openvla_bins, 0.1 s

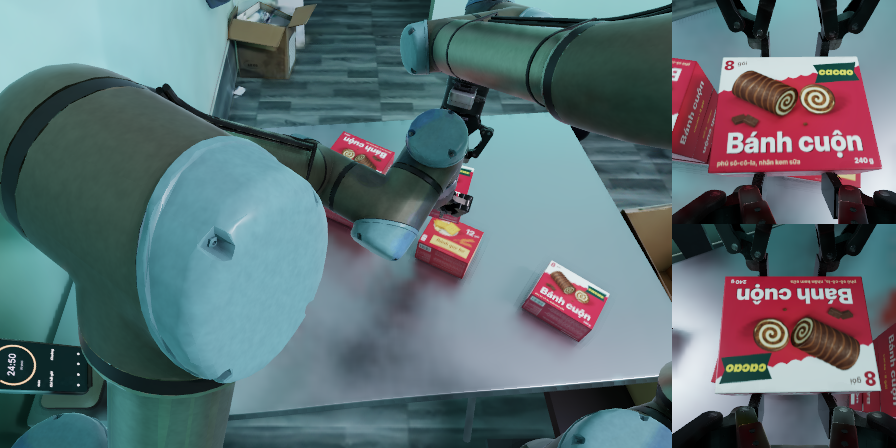R 214 -115 970, -16 86 48, -93 -30 22, 48. L 171 -31 904, 16 24 96, 93 30 -23, 48. Camera 884, 0 -61 -79

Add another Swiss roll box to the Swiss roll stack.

125 125 127 128 128 128 141 125 125 127 128 129 129 139
